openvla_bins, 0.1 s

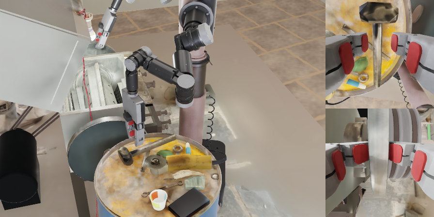R -435 -406 2664, -46 77 45, -23 -59 77, 15. L -129 146 1903, 0 79 62, -47 -54 69, 55. Base. Head 14 58. Camera 1378, 0 -79 -61

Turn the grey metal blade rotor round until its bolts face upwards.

127 128 128 128 128 128 36 128 128 128 128 128 128 132 128 128 128 128 128
